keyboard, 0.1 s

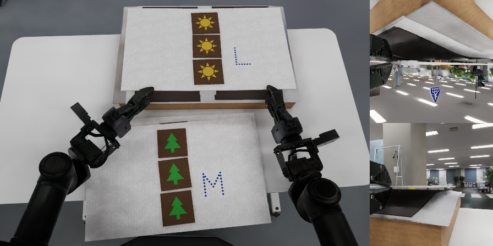R 260 764 403, -24 5 97, 1 100 -5, 3. L -96 763 395, 66 5 75, 1 -100 5, 3. Camera 867, 1 93 36, 100 -1 0

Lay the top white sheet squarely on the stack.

R> f3 x3 L> f2 x3
